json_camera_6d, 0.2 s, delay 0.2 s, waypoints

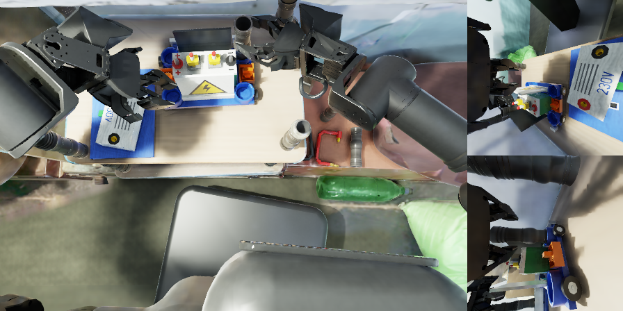R 31 -268 659, -84 -43 34, -48 87 -11, 57. L -130 -118 580, 62 9 78, -4 -99 15, 30. Camera 730, 0 -16 -99
{"right": {"position": [0.031, -0.268, 0.659], "rotation": [0.245, 0.256, 0.935, -0.484, 0.868, -0.111], "gripper": 0.057}, "left": {"position": [-0.130, -0.118, 0.580], "rotation": [-0.784, 0.128, 0.607, -0.045, -0.988, 0.151], "gripper": 0.030}}

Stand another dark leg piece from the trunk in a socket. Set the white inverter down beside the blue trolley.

{"right": {"position": [0.029, -0.266, 0.658], "rotation": [0.249, 0.255, 0.934, -0.465, 0.878, -0.116], "gripper": 0.062}, "left": {"position": [-0.130, -0.119, 0.581], "rotation": [-0.789, 0.132, 0.601, -0.044, -0.986, 0.158], "gripper": 0.031}}
